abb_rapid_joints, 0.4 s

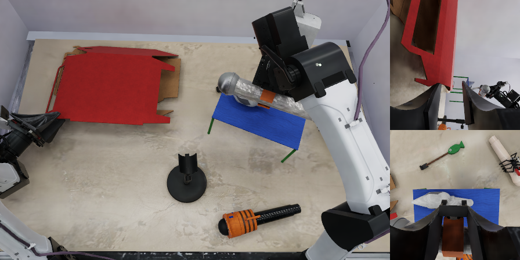R joints 24 104 123 -76 29 37, 399 -185 291, 63 -23 -74, -35 -94 -1, 36. L joints 36 122 40 72 65 -84, 396 384 86, 87 -49 -7, 8 0 100, 30. Camera 13 10 862, 41 -3 -91, 0 -100 3
T_ROB_R: MoveAbsJ [24.0,104.2,122.9,-75.6,28.9,37.1], vmax, fine, tool0;
T_ROB_R: g_MoveTo 36.5;
T_ROB_L: MoveAbsJ [35.6,121.8,39.5,72.4,64.8,-84.2], vmax, fine, tool0;
T_ROB_L: g_MoveTo 29.9;

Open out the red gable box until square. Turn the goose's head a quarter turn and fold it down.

T_ROB_R: MoveAbsJ [18.9,92.3,114.0,-76.2,34.5,40.5], vmax, fine, tool0;
T_ROB_R: g_MoveTo 20.4;
T_ROB_L: MoveAbsJ [34.7,122.4,41.5,71.3,64.0,-85.9], vmax, fine, tool0;
T_ROB_L: g_MoveTo 30.4;
